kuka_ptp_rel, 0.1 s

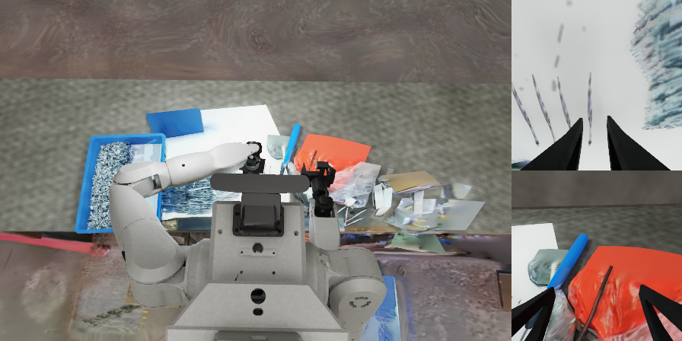R joints 31 -3 -2 126 -4 -27 0, 448 -236 138, 93 2 -38, 2 -100 -1, 89. L joints 50 33 -85 -97 -43 -31 77, 455 21 25, -1 1 -100, 14 99 1, 25. Camera -28 11 1285, 36 0 -93, 3 -100 1

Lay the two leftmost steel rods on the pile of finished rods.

R: GRIP(88.9)
L: PTP_REL {A1 -0.08, A2 -0.04, A3 -0.07, A4 0.19, A5 -0.19, A6 -0.03, A7 -0.19}
L: GRIP(25.9)
